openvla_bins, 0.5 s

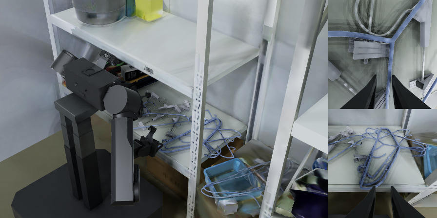R -22 170 1965, 64 -5 77, 72 41 -56, 23. L -140 34 2309, 27 87 41, 47 25 -85, 24. Camera 1410, 0 -81 -59

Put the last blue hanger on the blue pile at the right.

128 128 128 128 128 128 61 129 128 128 129 130 126 0
